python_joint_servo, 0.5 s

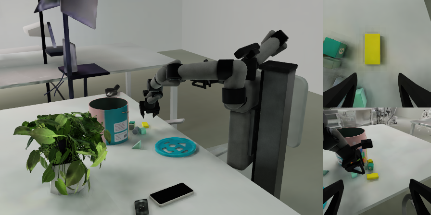R joints -21 126 -45 -145 80 -39 -18, 402 -224 254, 78 61 -15, 62 -79 -1, 88. L joints -85 9 -95 -58 98 32 -4, 555 -16 80, 37 -33 -87, -66 -75 0, 53. Camera -660 1527 845, 55 -76 -34, -81 -59 0
right.servo_j([-0.375, 2.199, -0.786, -2.531, 1.389, -0.687, -0.316])
right.gripper.move(0.088)
left.servo_j([-1.477, 0.155, -1.650, -1.013, 1.711, 0.567, -0.071])
left.gripper.move(0.053)

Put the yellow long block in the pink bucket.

right.gripper.move(0.089)
left.servo_j([-1.438, 0.106, -1.642, -0.932, 1.677, 0.561, -0.105])
left.gripper.move(0.054)
